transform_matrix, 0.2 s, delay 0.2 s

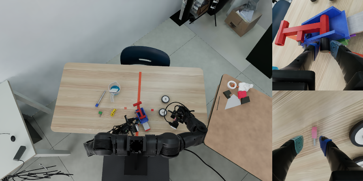R 210 -294 42, -5 0 -100, 49 87 -2, 28. L 194 2 63, 62 -66 -42, -74 -33 -59, 17. Camera -41 -6 1324, 35 1 -94, 2 -100 -1
right matrix: -0.869 0.492 -0.052 0.210 0.492 0.870 0.005 -0.294 0.048 -0.022 -0.999 0.042; gripper: 0.028
left matrix: -0.253 -0.740 0.623 0.194 -0.674 -0.328 -0.663 0.002 0.695 -0.587 -0.416 0.063; gripper: 0.017

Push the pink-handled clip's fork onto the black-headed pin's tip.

right matrix: -0.873 0.485 -0.053 0.209 0.485 0.874 0.021 -0.290 0.056 -0.007 -0.998 0.031; gripper: 0.029
left matrix: -0.253 -0.740 0.623 0.194 -0.674 -0.327 -0.663 0.002 0.694 -0.587 -0.416 0.063; gripper: 0.000
